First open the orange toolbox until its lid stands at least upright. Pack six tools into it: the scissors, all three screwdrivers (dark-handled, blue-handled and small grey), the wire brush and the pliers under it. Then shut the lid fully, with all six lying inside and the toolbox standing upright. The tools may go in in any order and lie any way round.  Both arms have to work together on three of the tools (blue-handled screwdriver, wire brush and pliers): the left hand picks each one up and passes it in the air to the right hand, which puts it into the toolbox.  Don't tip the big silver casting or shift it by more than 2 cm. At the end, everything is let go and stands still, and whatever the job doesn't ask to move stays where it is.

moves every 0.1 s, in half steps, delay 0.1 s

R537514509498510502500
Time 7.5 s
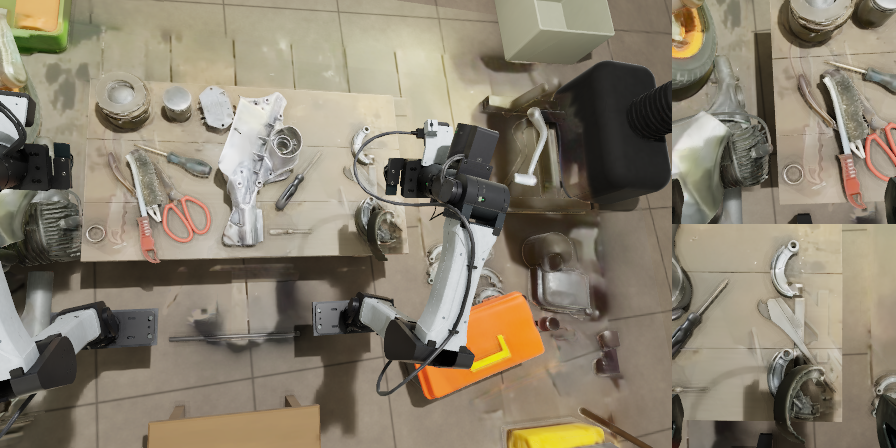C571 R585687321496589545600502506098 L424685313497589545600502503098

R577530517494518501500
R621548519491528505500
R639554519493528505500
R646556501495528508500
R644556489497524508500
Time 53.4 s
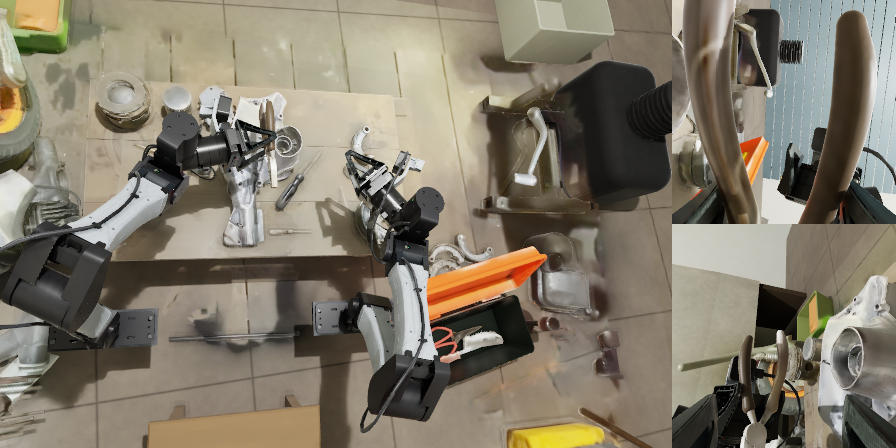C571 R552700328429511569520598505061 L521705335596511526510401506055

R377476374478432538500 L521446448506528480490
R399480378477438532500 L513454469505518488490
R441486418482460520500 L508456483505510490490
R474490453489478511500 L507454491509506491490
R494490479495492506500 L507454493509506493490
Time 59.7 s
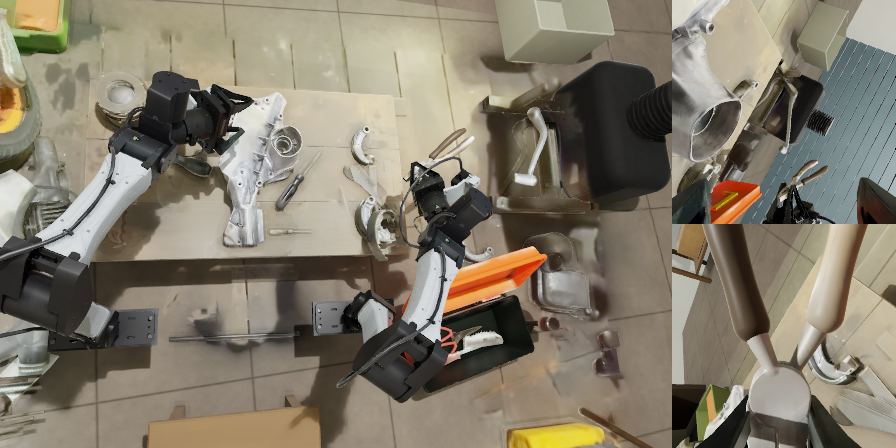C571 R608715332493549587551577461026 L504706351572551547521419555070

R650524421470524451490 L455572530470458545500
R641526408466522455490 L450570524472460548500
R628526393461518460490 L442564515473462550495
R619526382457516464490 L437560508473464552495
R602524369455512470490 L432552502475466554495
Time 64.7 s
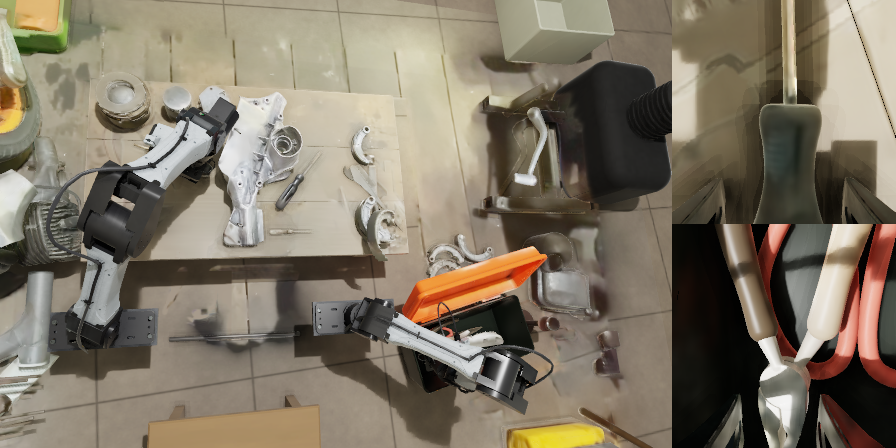C571 R652816233513593535527530409039 L472760341470595507530502595058

R500504498 L502508496
R498504498 L502508496
L502508496
L502508496
L502508496
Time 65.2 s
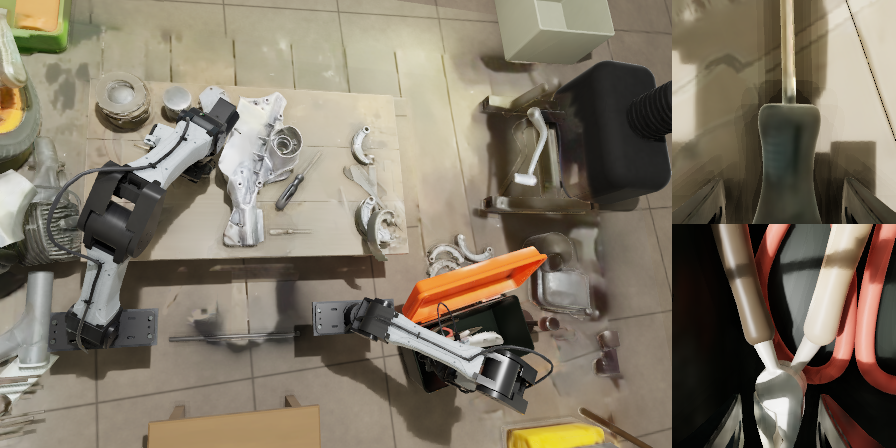C571 R652816232513593534528530409039 L472760341470595508530502595057

L502508496
L502508496
L502508496
L502508496
L502508496
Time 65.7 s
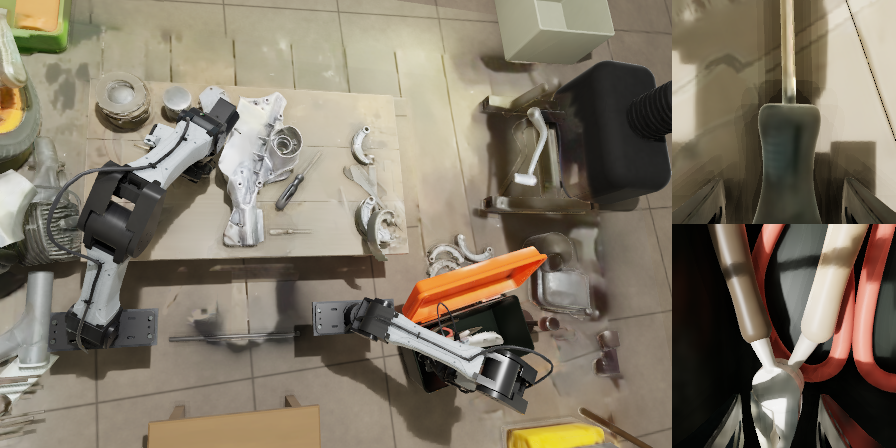C571 R652817232513593534528529409039 L472760341470595508530502595057

R500458500 L502506496498500500460
R500416500 L502506496498500500460
R508362497 L501506492496502500464
R523324490497500490500 L501504492496502500466
R527314492495498488500 L501504492496500500466
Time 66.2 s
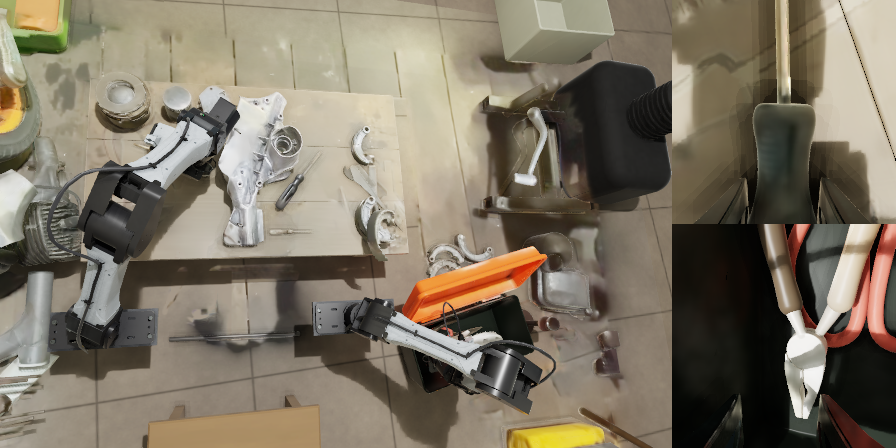C571 R651800232509593535527532409039 L472760341470595509530500595035

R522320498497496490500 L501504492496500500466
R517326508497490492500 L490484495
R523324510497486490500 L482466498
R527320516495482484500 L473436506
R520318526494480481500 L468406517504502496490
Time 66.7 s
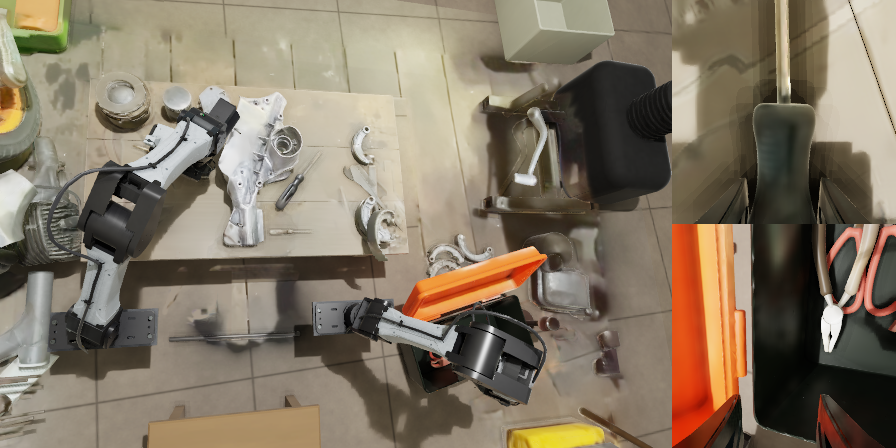C571 R651765234505593537530534411039 L470760338468595504530507595035

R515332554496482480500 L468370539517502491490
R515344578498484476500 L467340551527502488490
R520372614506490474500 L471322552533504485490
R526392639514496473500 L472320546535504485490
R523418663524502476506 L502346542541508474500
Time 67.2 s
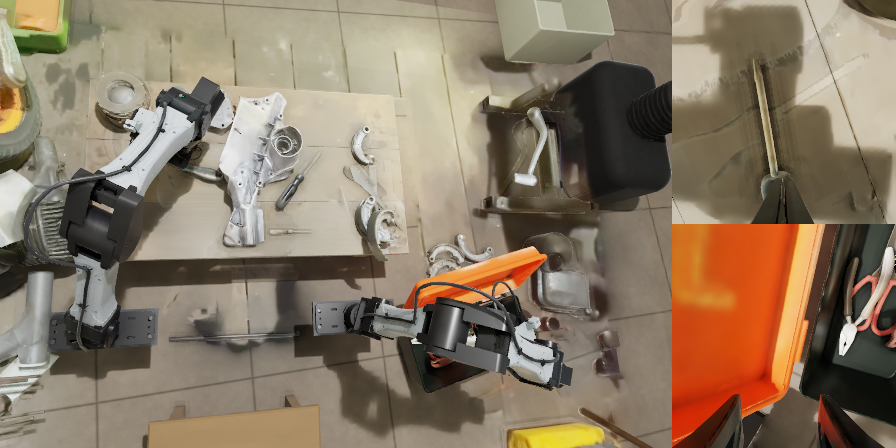C571 R653738251510592537546529416039 L464740343471595510529499596000

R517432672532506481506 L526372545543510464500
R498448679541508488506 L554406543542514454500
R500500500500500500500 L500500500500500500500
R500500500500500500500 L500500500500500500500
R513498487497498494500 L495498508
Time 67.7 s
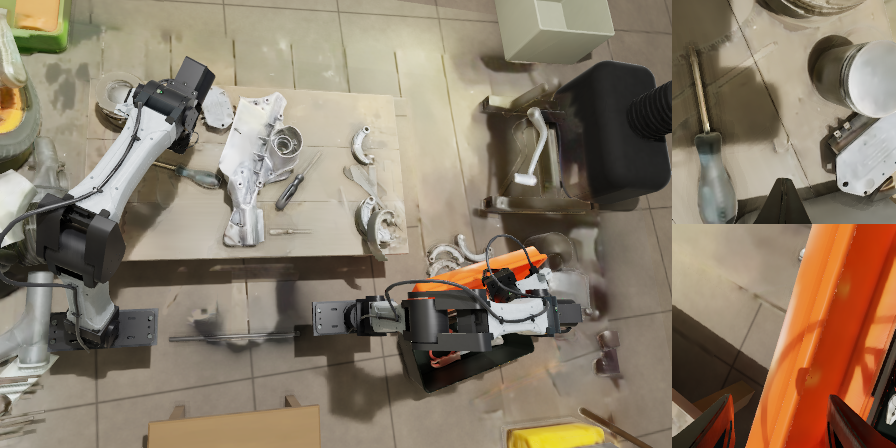C571 R656732269517588544549531419048 L468732347484596522531484594000

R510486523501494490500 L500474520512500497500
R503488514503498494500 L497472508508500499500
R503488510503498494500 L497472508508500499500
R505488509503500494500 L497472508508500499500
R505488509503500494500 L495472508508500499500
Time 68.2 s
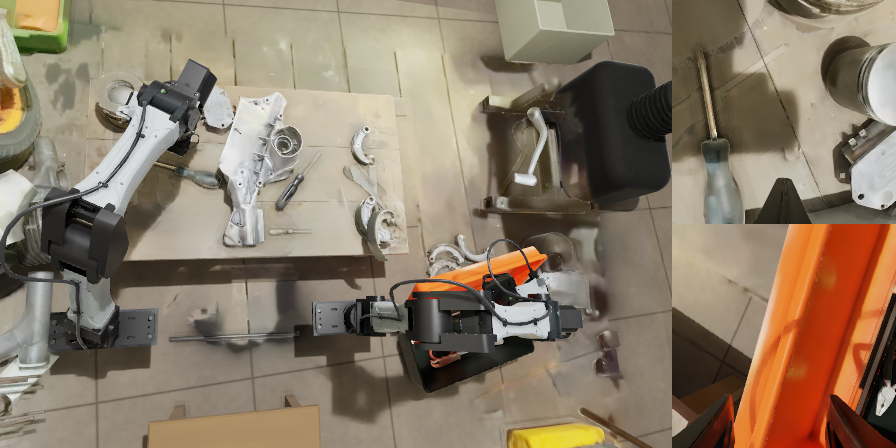C571 R657732270518588544552530420048 L469732348485596524531482593000

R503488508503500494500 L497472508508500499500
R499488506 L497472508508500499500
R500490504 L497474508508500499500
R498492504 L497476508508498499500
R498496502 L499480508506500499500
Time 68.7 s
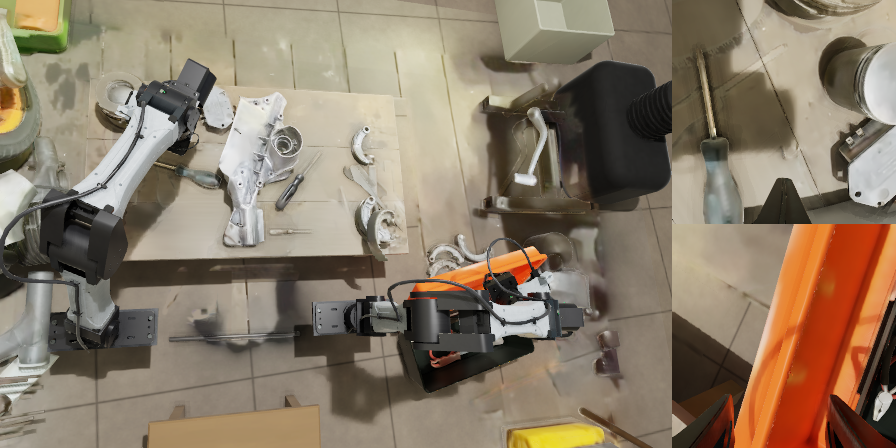C571 R658731271520587545553529420048 L469730348485596525531480593000

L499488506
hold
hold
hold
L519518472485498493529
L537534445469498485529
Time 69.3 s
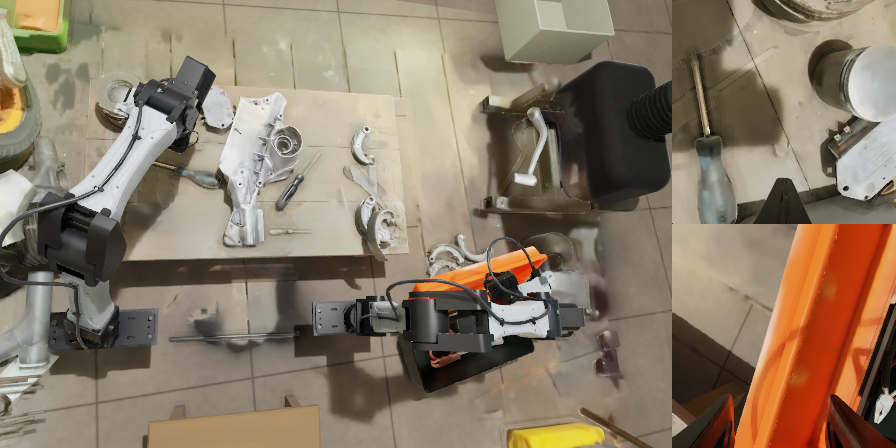C571 R658730271520587545553529420048 L469729349486595527531478593006

L551544424458494478540
L564552415454492474528
L556548439464492479516
L538542461475494486500
L522540476481496492500
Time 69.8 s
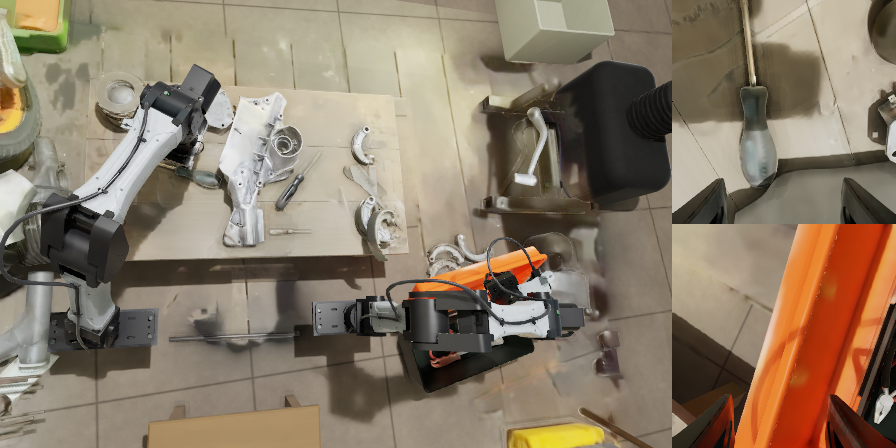C571 R658730271520587545553529420048 L475731338496599510527491596056

L514536479482496496500
L512536479484498499500
L512536481484498499500
L509532485486498499500
L505522486490498499500
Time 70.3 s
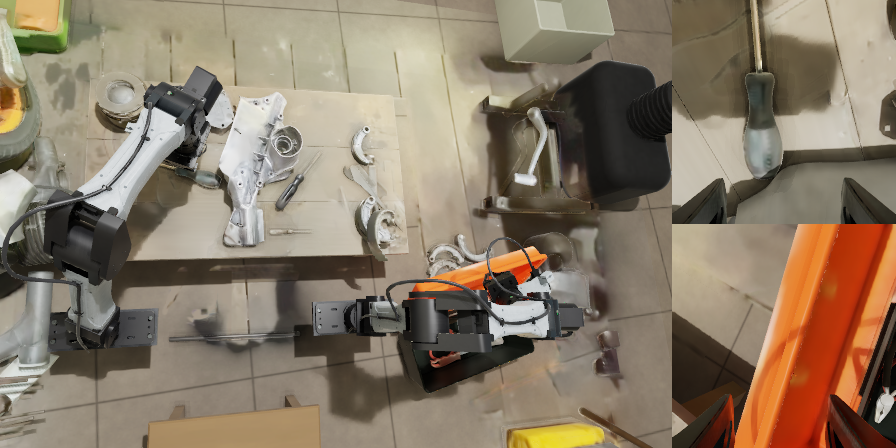C571 R657731271520587545553529420048 L477733337498600506526495596056

L503510492
L499504494
L498504496
L496504496
hold
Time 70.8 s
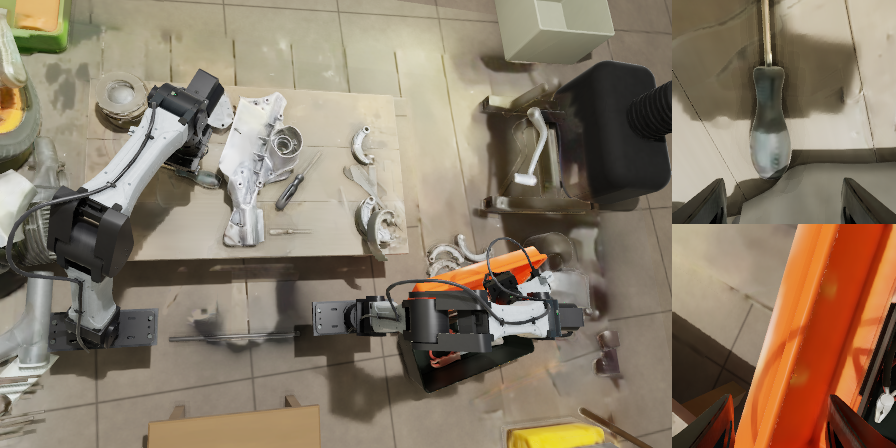C571 R657731271520587545553529420048 L478735336498600503525498597056

hold
hold
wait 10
L500530498500502502500
L503562494496502502500
L503588490496502504500
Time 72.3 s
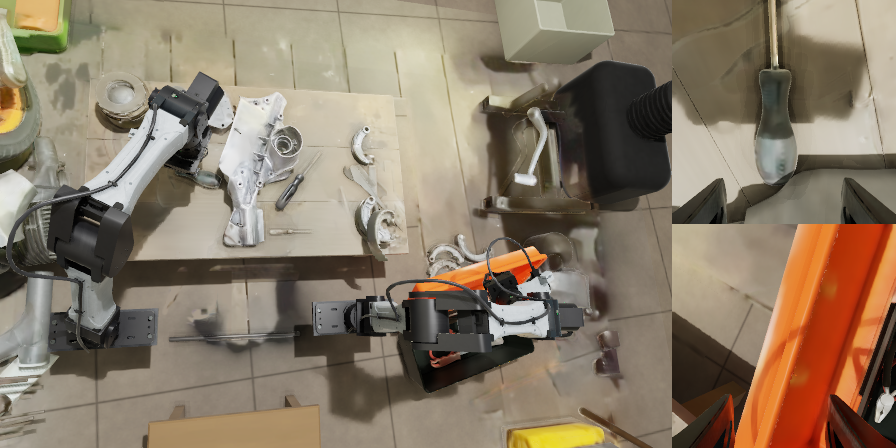C571 R657731271520587545553529420048 L477738335498600502525499597056

L505602490494502503500
L503600490494502503500
L501592492494500503500
L501564494
L500544498
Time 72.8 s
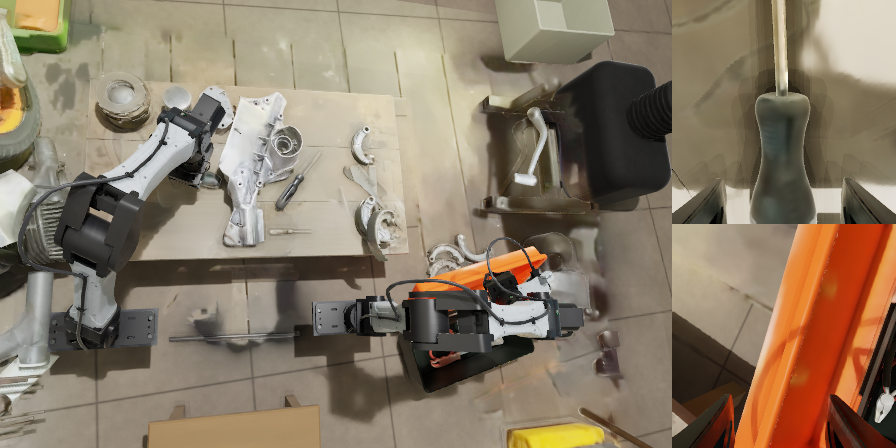C571 R657731271520587545553529420048 L477757334497600500526501597056

L502526498
L502518500
L502516500
L502516500
L502514500
L502514500
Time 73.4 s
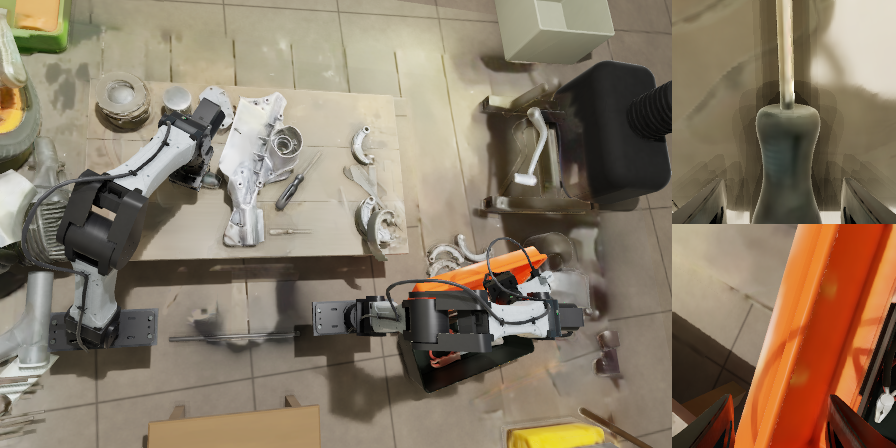C571 R657731271520587545553529420048 L477759333497600500526501597056

L502512500
L502508500
hold
hold
hold
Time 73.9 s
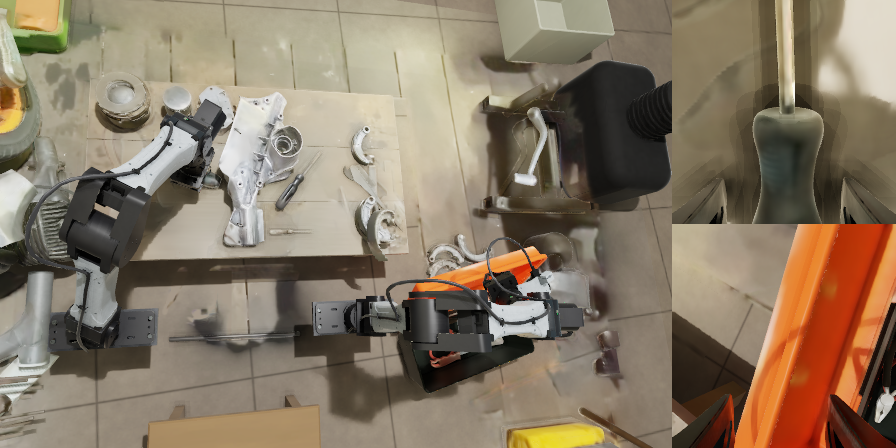C571 R657731271520587545553529420048 L478760333496600499526502597056

hold
R500500500500500500522 L500500502500500500460
R500500500500500500522 L500500502500500500460
R500500500500500500511 L500500502500500500465
L500500502500500500467
L500500500500500500467
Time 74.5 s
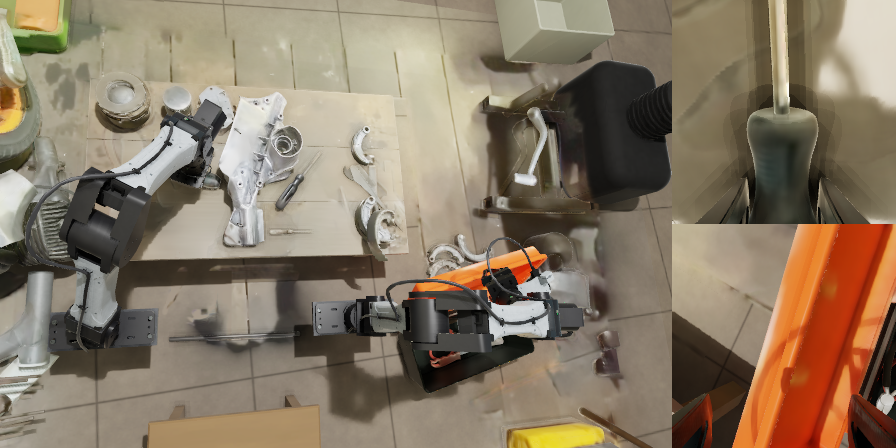C571 R657731271520587545553529420069 L478760333496600499526502597034

L500500500500500500467
L484484501
L470468503
R499496534506500499500 L459442508
R498492566514498497500 L451416514
R490484610524498496500 L465376533514502495490
R482476633532498497500 L480344544523504492490
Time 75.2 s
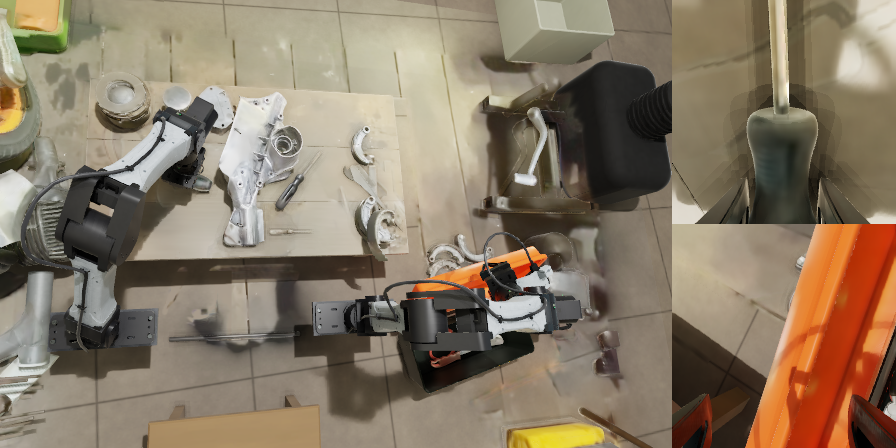C571 R658730279522584549556531423070 L471756331493599491524510597034

R463472641536496503500 L488328541527504488490
R451470640539496510500 L487328533527504488490
R438470633539494516500 L505346535532506477490
R430468628538494520500 L528362541537508465490
R417466621538490524500 L560398546540512453490
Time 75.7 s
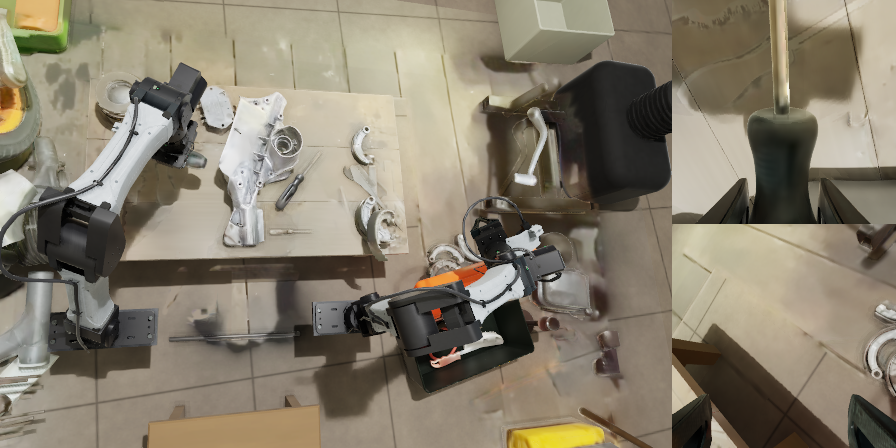C571 R649725308518570569561547436070 L472730337501600505526495596034

R409466614538488528500 L582428550541516445490
R396466605535484531500 L595448543537520443490
R389464598531482533500 L597464521529526444490
R380464587529480535500 L597460511529530444490
R376462579527478535500 L602448501531534445490
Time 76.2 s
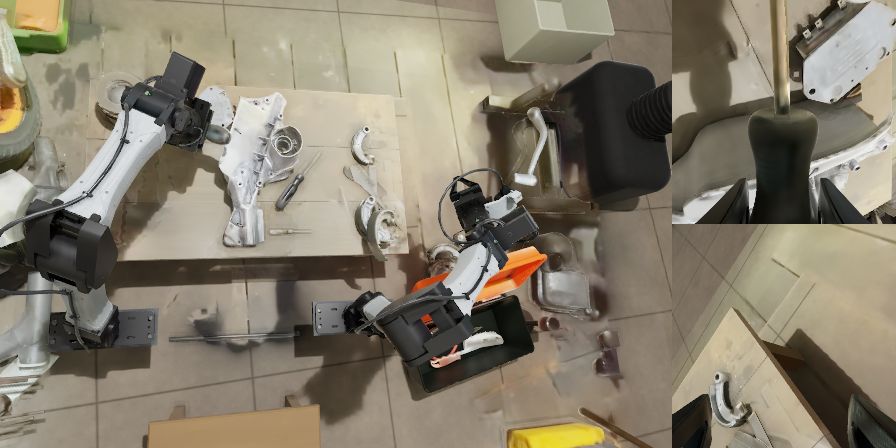C571 R629718330500553585561567458070 L488727351533590529526461588034

R370464564525474538500 L599432491533538445490
R365466554520472540500 L596424483533540445490
R360466541516470542500 L589418472535542447490
R356466533514468541500 L586416464535544449490
R356466519512466541500 L579412449534548453490
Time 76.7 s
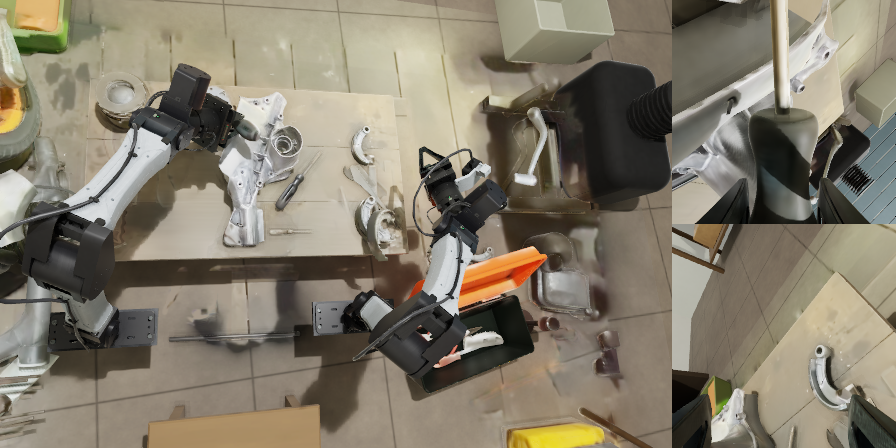C571 R601711342473536589552584482070 L506722354565565538524434571034

R355468509508464543500 L572410440536550453490
R354470495502460542500 L563406429538550455490
R355470485498458542500 L555406421540552457490
R356470471496456540500 L548408410540554459490
R357472461494456540500 L541410401542554462490
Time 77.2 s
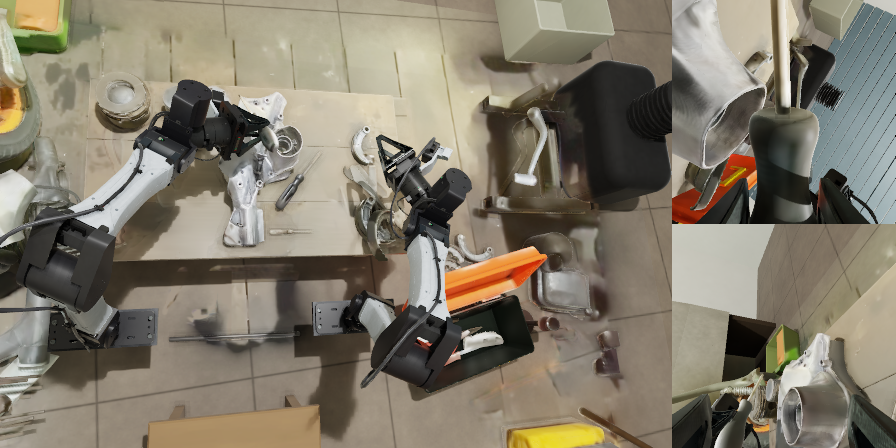C571 R574705342445522581535594498070 L517714348586539532520416550034

R362474447491454537500 L530416390543556464490
R367478438487452535500 L523418384543556466490
R374478426485450533500 L511424377545556470490
R379480419483448531500 L506430372545554472490
R399484421482454526500 L499438381542550476490
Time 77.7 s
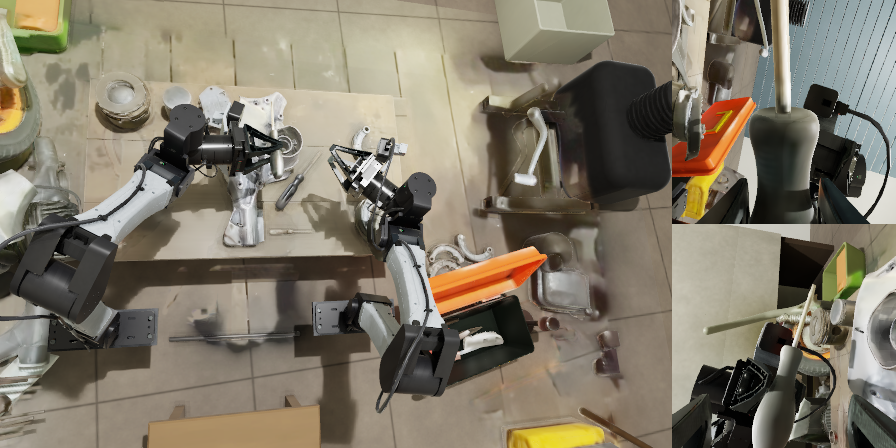C571 R544699329416506554511599505070 L523704330599510509508402519034

R416488426480460522500 L494448393538544481490
R452494453485474513500 L491458425527532488490
R476498478489486507500 L491462449521520492490
R490500495494496503500 L493462465517514493490
R494500497 L493464471517510493490
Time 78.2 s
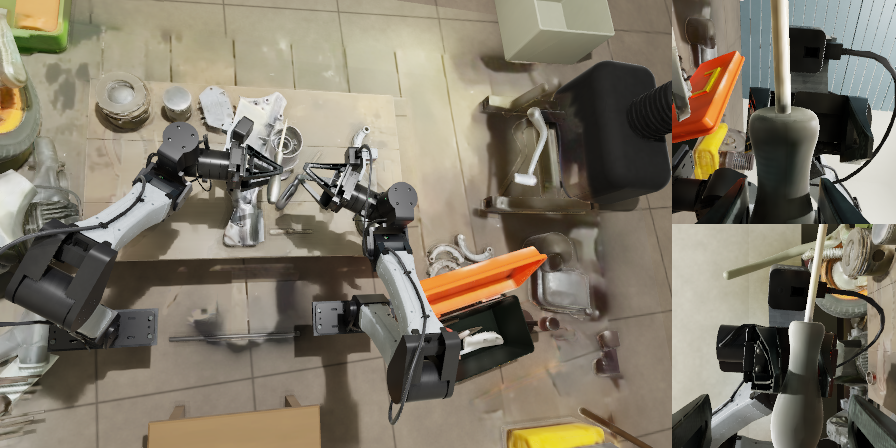C571 R534697320408502539502600498070 L523702320600504495504400509034

R494500499 L494464475517508493490
R496498500 L494464477517508493490
L496468482512506495490
L497482488508504497490
L499494494
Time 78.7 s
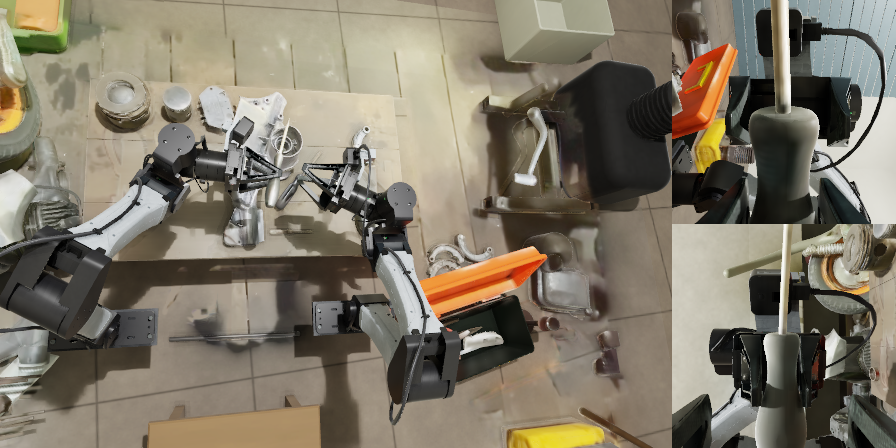C571 R533697320408502538501600497070 L523697317600502492502400502034

hold
hold
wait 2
R486500517
R473500530
R458502540
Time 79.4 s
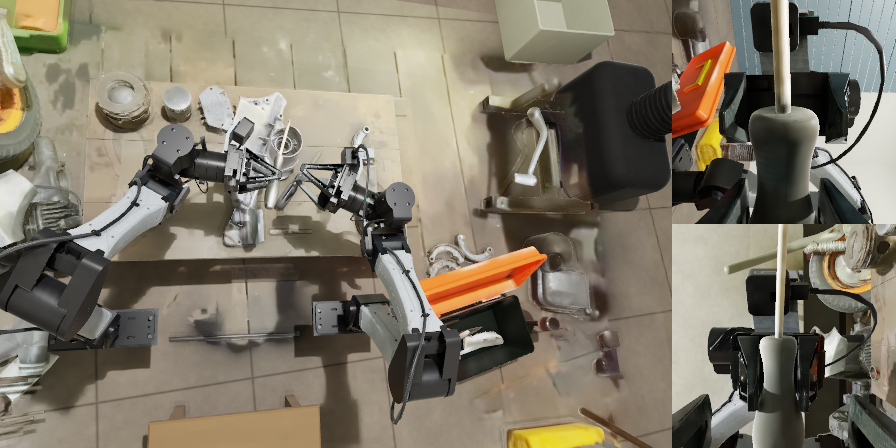C571 R532698320407502536501600497070 L523697316600501491501400501034

R449490548
R450480542506506501500
R455480534506508501500
R467482529504510500500
R473480528504510500500
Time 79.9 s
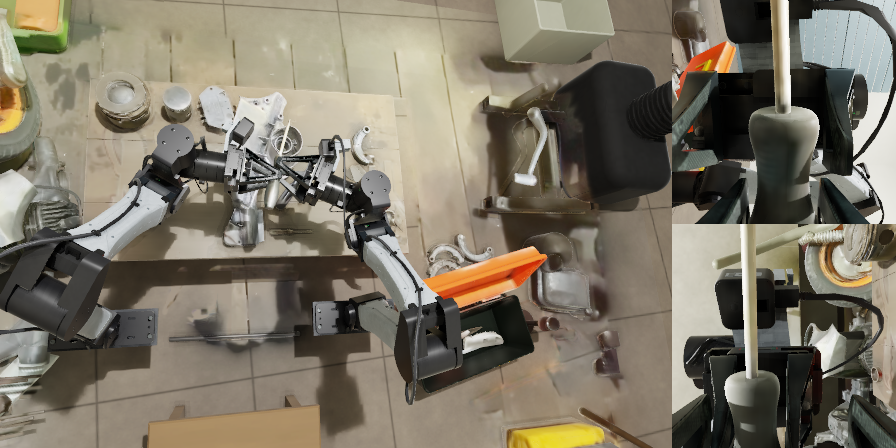C571 R521700323406503534502600496070 L523697316600501491501400501034

R488480527504510502500
R496480524504508502500
R500482522504506502500
R500484518
R499484516
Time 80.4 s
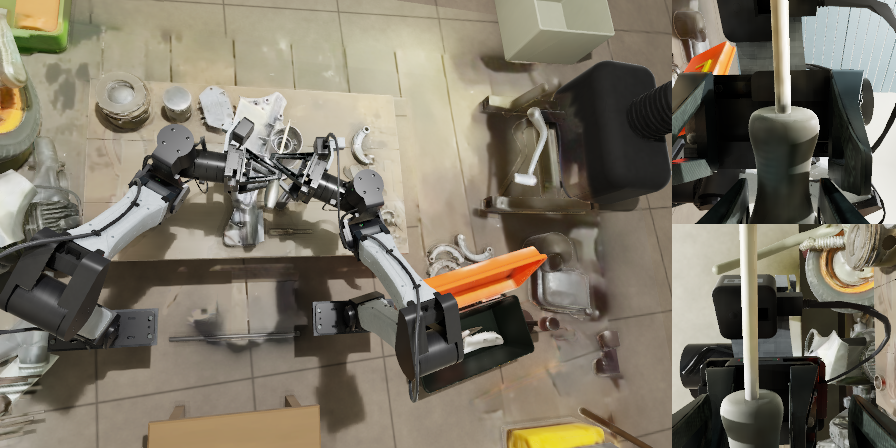C571 R519700324407503536502600496070 L523697316600501491501400501034

R499482516
R499484514
R499490508
R500498504
hold
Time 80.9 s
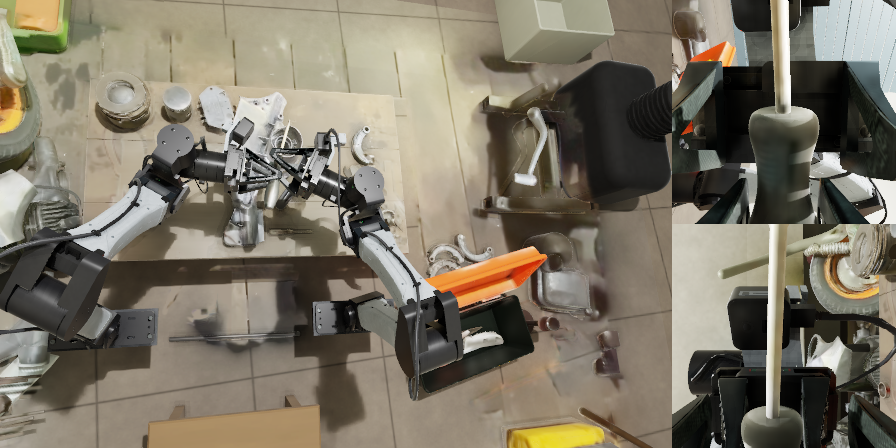C571 R518698326407502537501600498070 L523697316600501491501400501034

hold
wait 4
R500500500500500498460
R500498500500500500460
R500500498500500500460
R500502498500500498469
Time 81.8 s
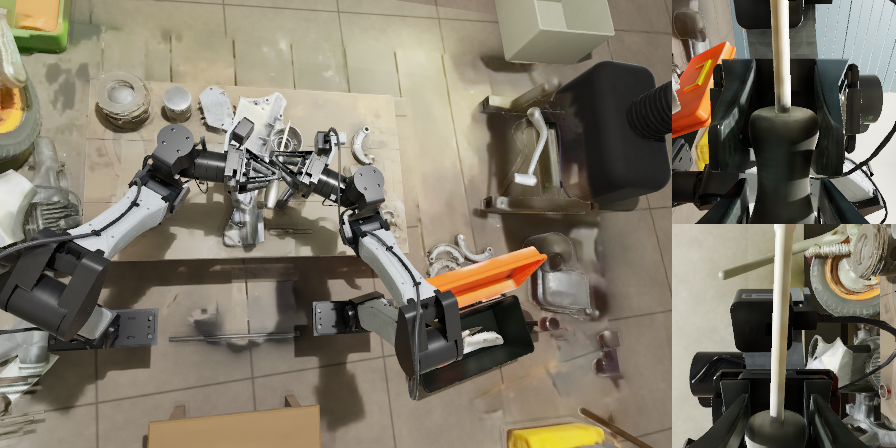C571 R518697327407502537501600498027 L523697316600501491501400501034

R500502498498500498474
R500500498500500498474
R502500498500500500474
hold
L498500502500500500528
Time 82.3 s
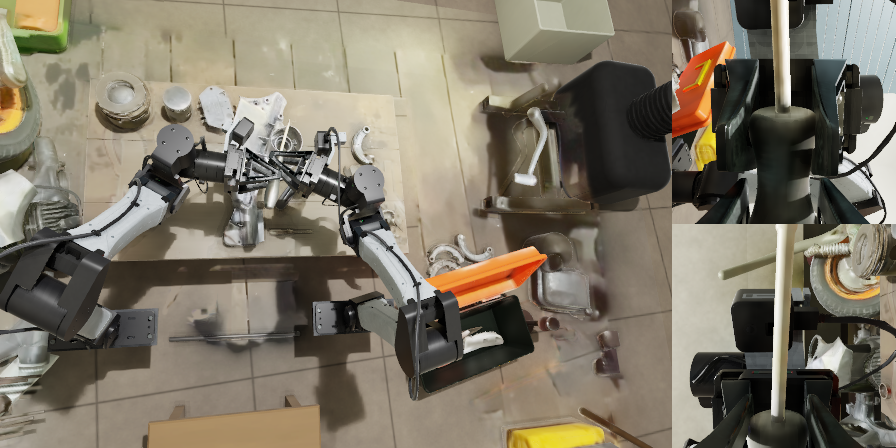C571 R518697327407502537501600498027 L523697316600501491501400502034

L498500502500500500528
L496500502500500500523
L494500501
R539500495502504498490 L478500504
R577504493502510496490 L459500506
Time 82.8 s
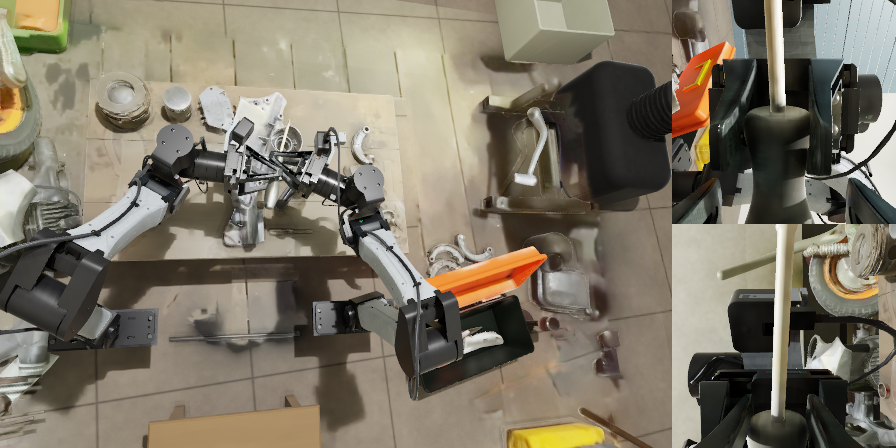C571 R519697327408503538502600497027 L522697316600501491501400501061

R614510526509528487490 L437502512500498502500
R627522558512540479490 L422502519502496502500
R637530579513548471490 L420496537506488503500
R645524585517552465490 L425492553512480505500
R655514582520552462490 L435486572517468510506
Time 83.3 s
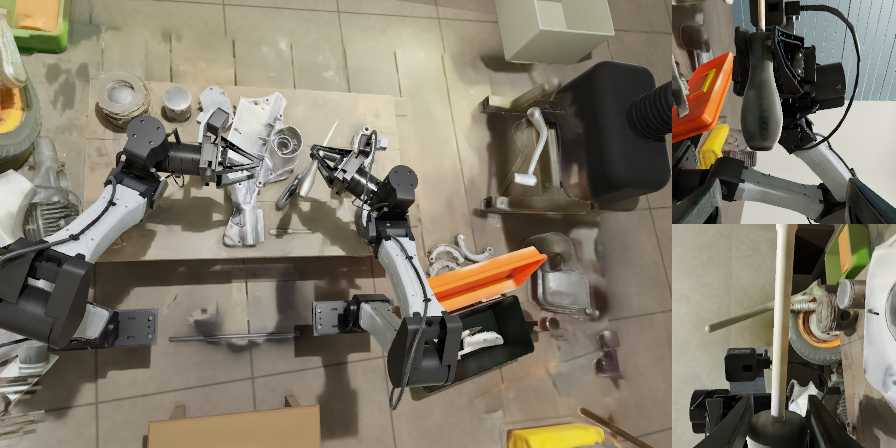C571 R543702335420512559512599496027 L510696321600502497502400502061

R664512577516554457490 L442472587527460510506
R671518560510552455490 L441458597539454516506
R677520546506550452490 L434460602540450522500
R680520528503548450490 L427466598540450528500
R681522514499546450490 L421468593541452532500
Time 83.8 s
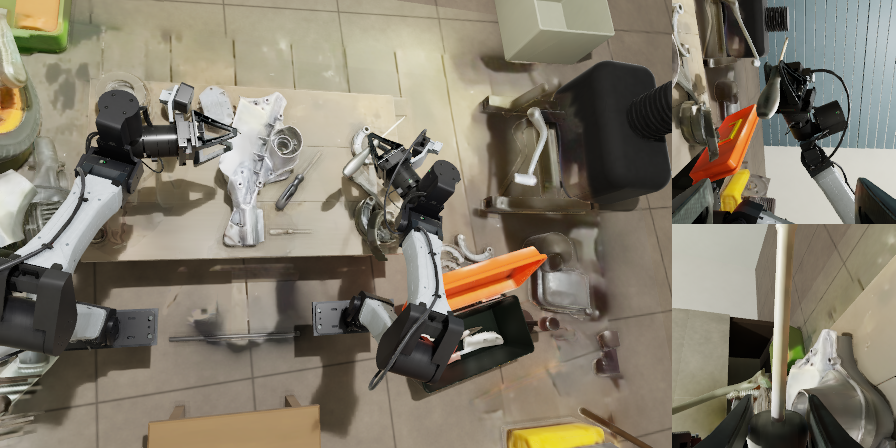C571 R580708347456529585537592487027 L497694336596514525516401497069

R681522496493544449490 L414470583539454538506
R680524482489542449490 L409472574536456541506
R676524462484538450490 L402472563536460545506
R673524449478536452490 L396474557534462549500
R667526431474532455490 L394476543529466553505
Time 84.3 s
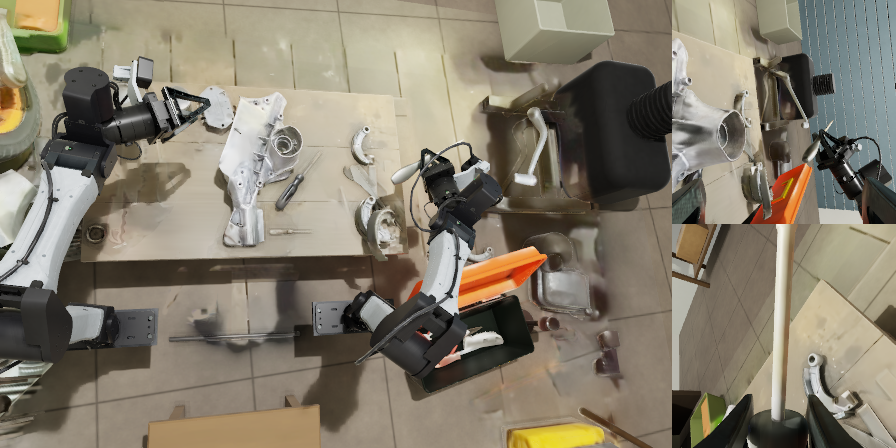C571 R615715340493548587553576462027 L481692346580533550542409492078

R660524420470530455490 L391476532525468556500
R649524403466526459490 L390476520523472558500
R640524392463524463490 L386476512521476560500
R629522379461520466490 L386478500516480562506
R618522368456518472490 L384480490512482563506
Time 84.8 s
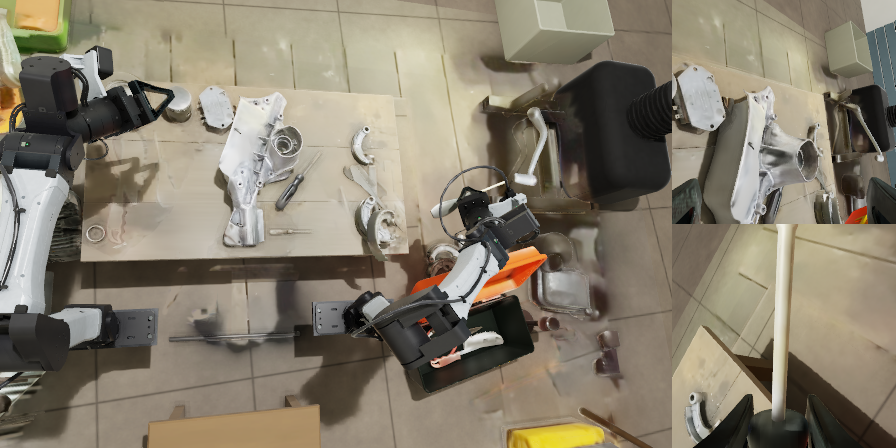C571 R643721318522567571555552434027 L462691346556554562570429498084

R601522357454514478490 L388480476508488565506
R590520350454512480490 L388480468504490567500
R573520340453508486490 L392478456500494566500
R559520335453506492490 L392478448496496564500
R543524331452502498490 L397478438492500562506
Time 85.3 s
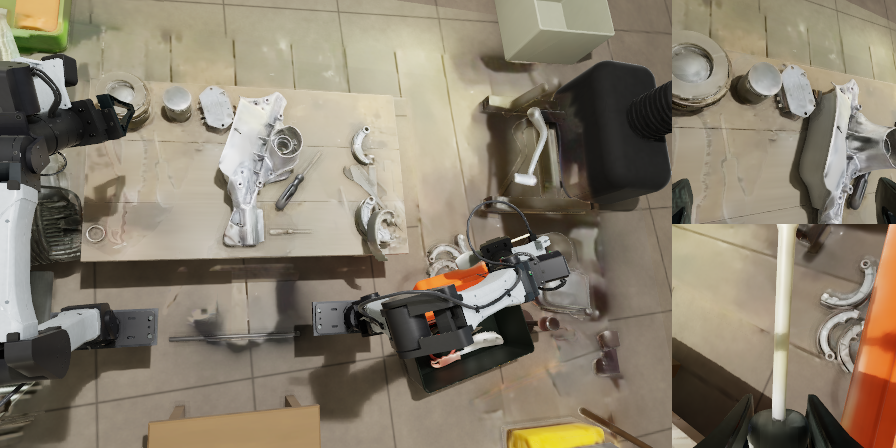C571 R657727286533584544548525416027 L444689335529574560591459506089

R531526330454500502490 L402478433488502561506
R521540331459500508490 L410478428487506557505
R517550333463500513490 L416478426485508555500
R518576345468500515490 L428480433486508547500
R519596357474502516490 L439480442486508541500
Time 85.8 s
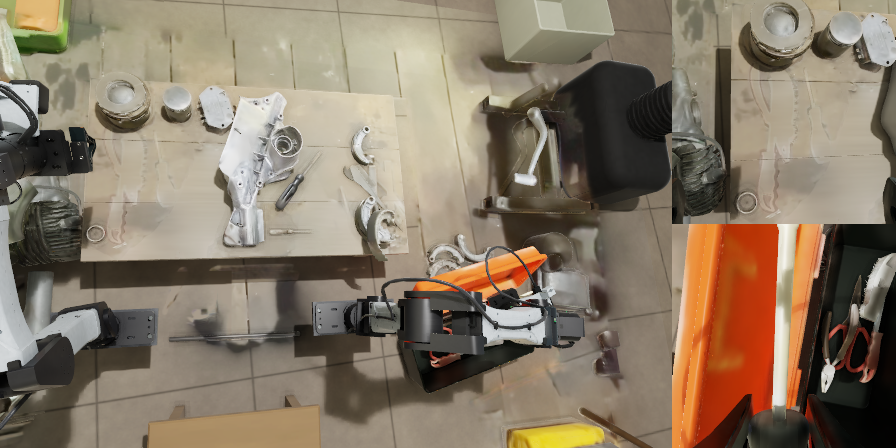C571 R661735251527594519542507409027 L430686317506587549599490505096

R527624384483506511490 L457486468491506527500
R527646406491510507490 L469490489496504518500
R504668432497512510490 L478494500497500510500
R485680446503516514490 L482496500497498506500
R473674461501514514490 L484496501
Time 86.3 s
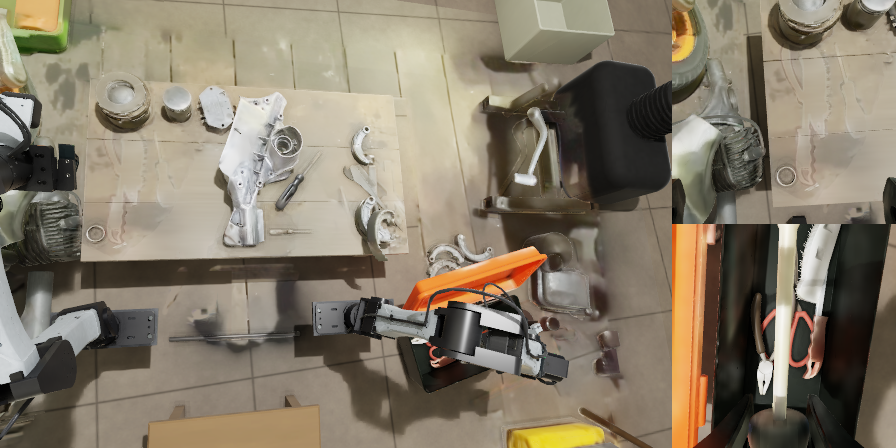C571 R669762232528596509535498407027 L426685313499589546600501501096

R470666471501512512490 L486498503
R467656483497510510490 L490500503
R467650487497508510490 L494502503
R467646493495506512490 L496504502
R468646493495506510490
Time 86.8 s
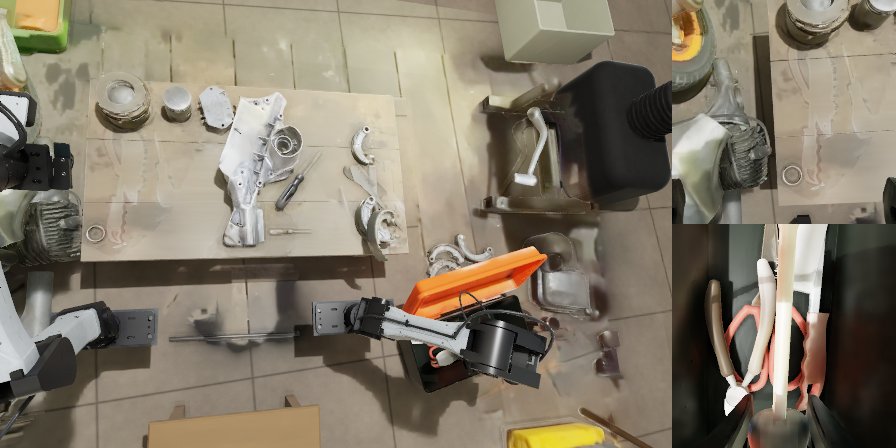C571 R670792227530595504532494405027 L425684313497589546600502502097

R468626497497506510490
R468606499499506510490
R480576500499504508490
R492560497
R498538496500504502522
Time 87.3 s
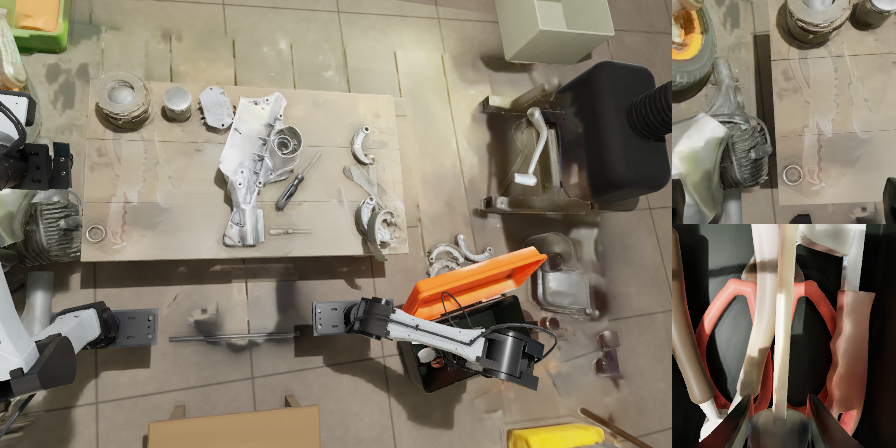C571 R666811227526597502531493405027 L425684313497589546600502503097

R496524498500504500522
R494516499502504500518
R490516501
R488516501504504504500
R488518501504504504500
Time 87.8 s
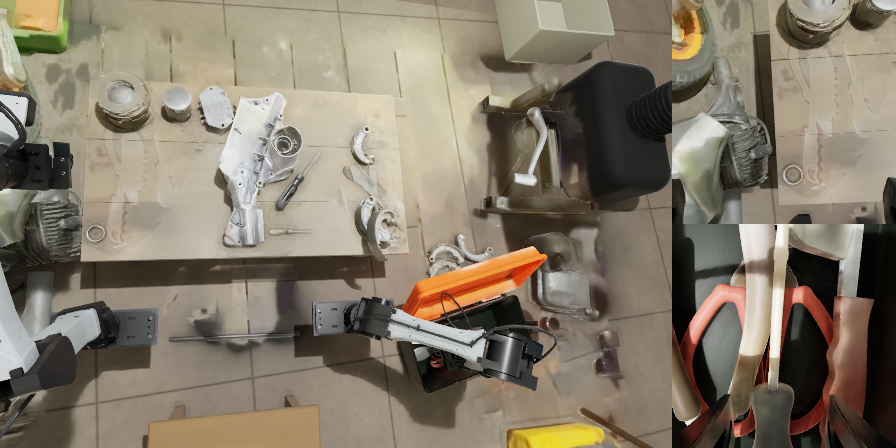C571 R667812227527596501531492405048 L425684313497589546600502503097

R490514501
R494510501
R498504502
hold
hold
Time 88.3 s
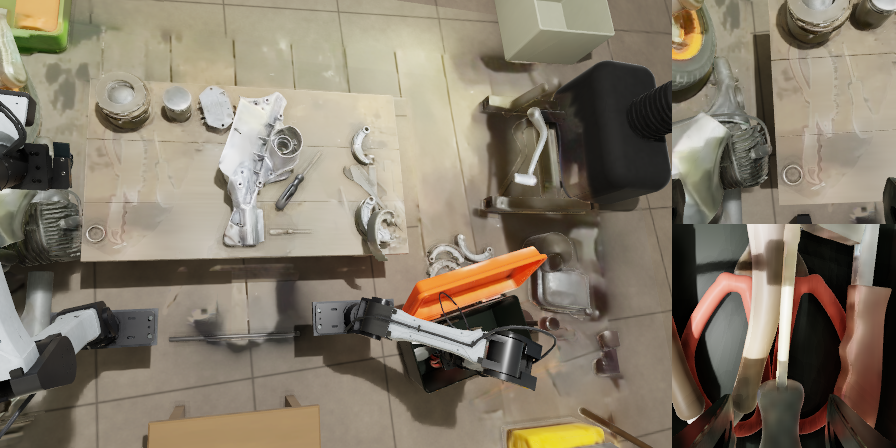C571 R666814227525597501530494405048 L425684313497589546600502503097

hold
R500458500
R500416500
R506360499
R523318494497500490500
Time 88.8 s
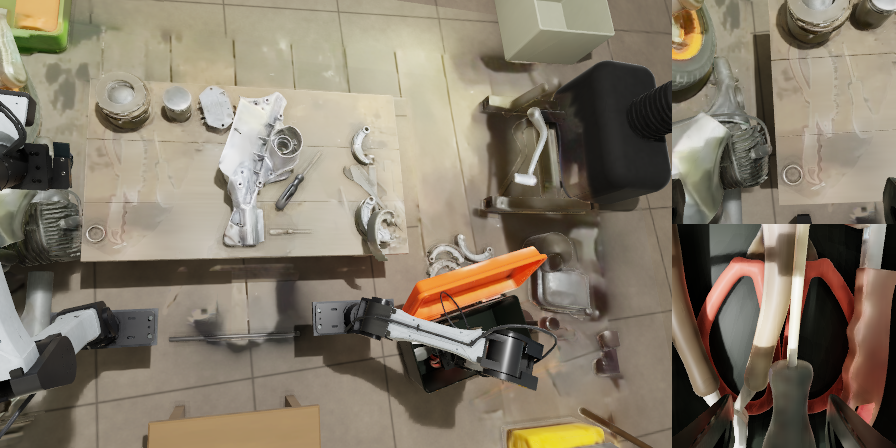C571 R663806228521598503530496405048 L425684313497589546600502503097

R524308504495496489500
R517314516497494492500
R509324531497490494500
R518322544497484490500
R517318554497480486500
